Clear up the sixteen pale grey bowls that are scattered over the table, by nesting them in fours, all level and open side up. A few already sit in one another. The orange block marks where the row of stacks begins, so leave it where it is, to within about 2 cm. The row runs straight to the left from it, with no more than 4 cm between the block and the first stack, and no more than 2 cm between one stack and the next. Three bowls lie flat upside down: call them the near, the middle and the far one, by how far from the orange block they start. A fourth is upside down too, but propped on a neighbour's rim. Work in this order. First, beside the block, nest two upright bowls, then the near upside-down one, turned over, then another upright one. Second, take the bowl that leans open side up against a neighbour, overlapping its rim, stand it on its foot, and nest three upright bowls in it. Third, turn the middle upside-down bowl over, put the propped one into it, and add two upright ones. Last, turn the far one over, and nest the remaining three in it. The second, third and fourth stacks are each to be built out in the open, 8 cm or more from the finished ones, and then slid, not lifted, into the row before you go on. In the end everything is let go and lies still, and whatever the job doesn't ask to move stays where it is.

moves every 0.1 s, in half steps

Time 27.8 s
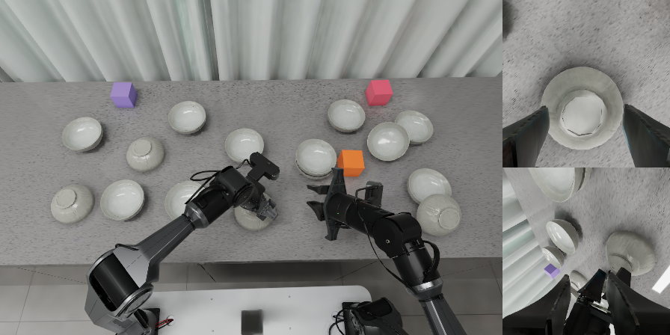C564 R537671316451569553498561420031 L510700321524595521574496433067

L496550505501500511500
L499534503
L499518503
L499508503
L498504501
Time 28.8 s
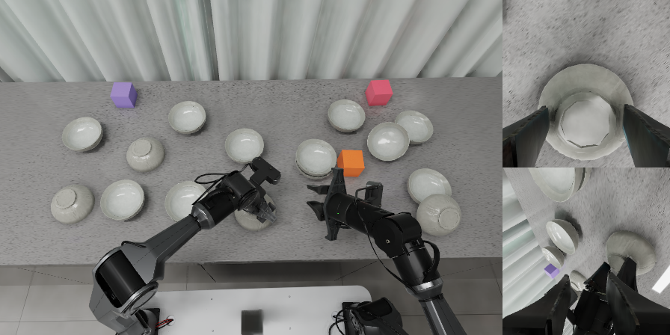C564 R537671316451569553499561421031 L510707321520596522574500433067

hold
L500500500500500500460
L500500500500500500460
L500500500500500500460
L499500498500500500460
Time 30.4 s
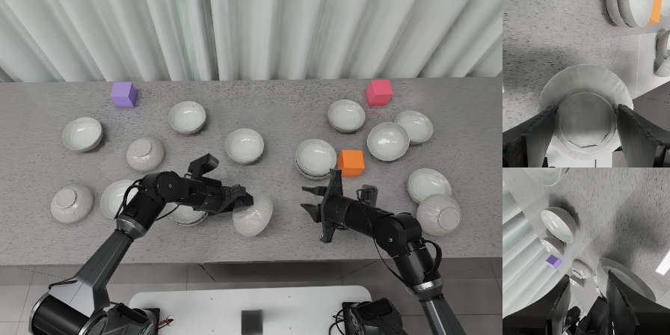C564 R532668314440564548489553416031 L501681316571570513570429505056

R412450462448504580500 L479368516456432401490
R409440461442502585500 L470362524459434399490
R414424466439500587500 L458364528466438402490
R420412467440498589500 L450368530469444405490
R430406473441496586500 L462392526476458421490
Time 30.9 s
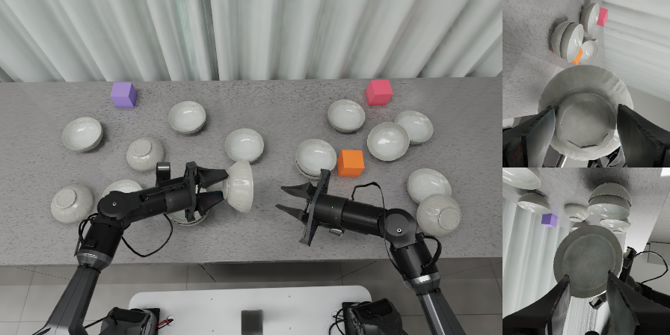C564 R517655309413536535467510406031 L490658323586529542510410543056

R439402477443492583500 L476412523484470438490
R448424481454490565500 L492438514490486458490
R454442484463488548500 L501456506495496471490
R467466486476490530500 L507466501497502479490
R479480491483492519500 L509468500498504480490
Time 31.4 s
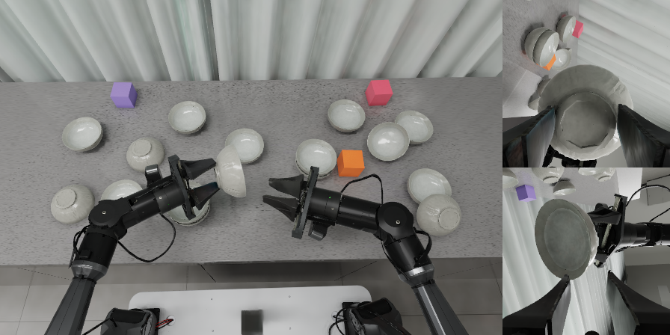C564 R511644309406513530468482407031 L486653326584518552491412546056

R485484490487492514500 L508468498498504480490
R486486487489490513500 L508468498498506480490
R488486486489490513500 L510472497497506483490
R488488486490490510500 L508480498498506488490
R490490487492492509500 L506486499498504492490
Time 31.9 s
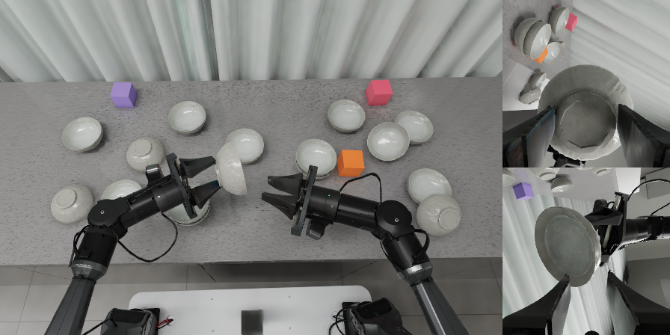C564 R510644309405511530469477408031 L487649325585513551485413547056

R492494486494494506500 L504492500
R494494490497494504500
R497498495
hold
hold
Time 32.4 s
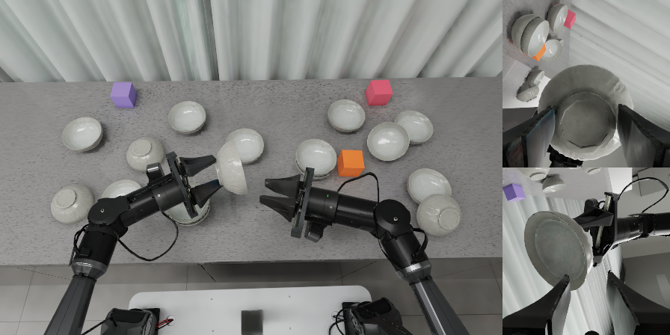C564 R509643308404509526472474407031 L488648326586512550485413547056

hold
hold
R487500505503500496500
R471500509503500494500
R456502516505502493500
R450508526505506493500
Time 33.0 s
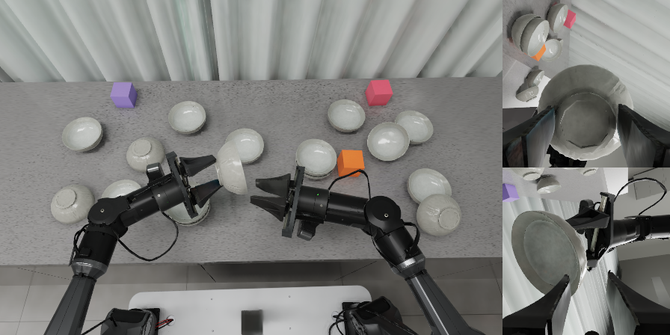C564 R505643308403510523475476406031 L488648326586512550484413547056

R458510524505506493500
R469508522504506495500
R486502515504506495500
R496498509505506497500
R503494505508504498500
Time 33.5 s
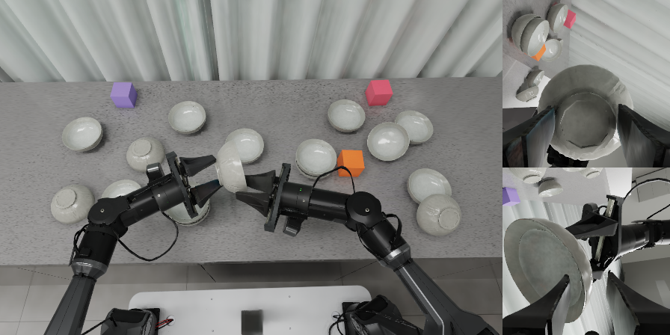C564 R498645311404512524473475407031 L488648326586512550484413547056

R505496504507504496500
R506496503505504497500
R506494503505504497500
R505496502506502499500
R504494500
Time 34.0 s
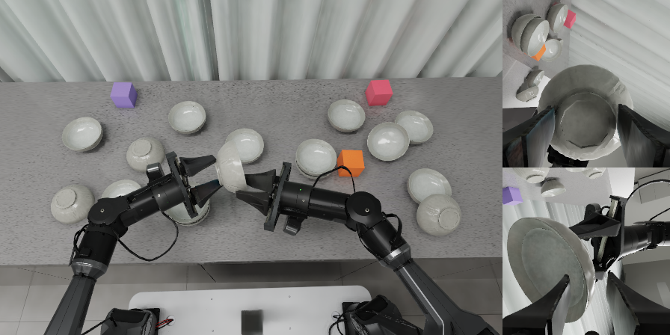C564 R498645311404513526472476407031 L488648326586512550484413547056

R503496498
R502496499
R502496499
hold
hold
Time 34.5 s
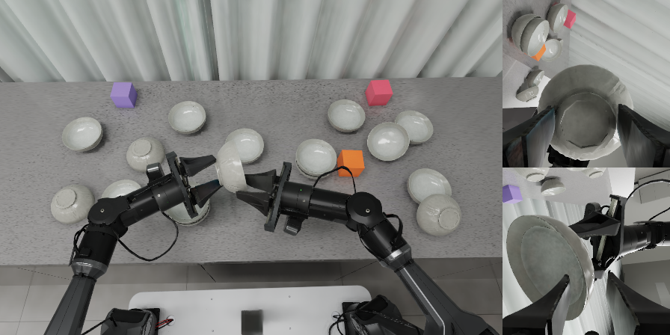C564 R498644311404513526472478407031 L488648326586512550484413547056

hold
R500500500500500500468
R499500498500500500468
R499500498500500500484
R499500498500500500491
